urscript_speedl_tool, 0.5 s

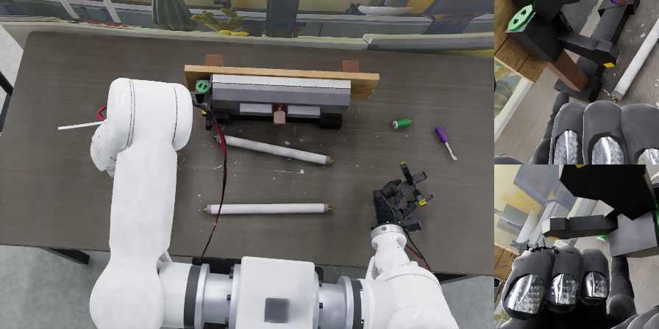R 446 1159 345, 83 37 40, 46 -7 -88, 52, tips -14 -122 208, -8 -186 201, 2 -128 109, 15 -127 98, 24 -125 89. L -148 1022 513, 54 -11 83, 18 98 1, 60, tips -35 120 198, -23 194 194, -18 123 105, -6 123 92, 0 126 80. Camera 1253, 1 94 34, 100 -1 0

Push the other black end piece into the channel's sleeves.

speedl(in_tool([0.039, -0.050, -0.014, 0.33, 0.46, -0.43]), a=5) # right
rq_move(235) # right
set_thumb([0.000, 0.000, 0.000]) # right
set_index([0.000, 0.000, 0.000]) # right
set_middle([0.000, 0.000, 0.000]) # right
set_ring([0.000, 0.000, 0.000]) # right
set_little([0.000, 0.000, 0.000]) # right
speedl(in_tool([0.020, 0.012, -0.066, 0.34, -0.50, -0.38]), a=5) # left
rq_move(79) # left
set_thumb([0.000, 0.000, 0.000]) # left
set_index([0.000, 0.000, 0.000]) # left
set_middle([0.000, 0.000, 0.000]) # left
set_ring([0.000, 0.000, 0.000]) # left
set_little([0.000, 0.000, 0.000]) # left
